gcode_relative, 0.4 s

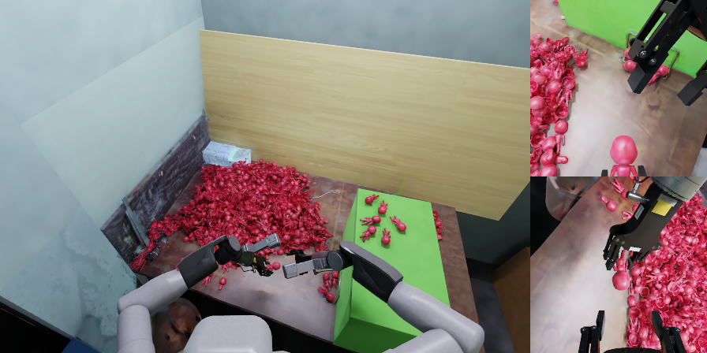R 440 -168 251, 37 51 -77, 84 16 51, 56. L 465 -80 165, 11 -56 -82, -98 -20 0, 36. Camera -57 -41 1235, 70 -3 -71, -5 -100 0

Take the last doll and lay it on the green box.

T1 G91 G1 X29.1 Y47.0 Z-65.5 A-0.1 B0.2 C-0.2 S55.8
T2 G91 G1 X0.0 Y0.0 Z0.0 A0.0 B0.0 C0.0 S0.0
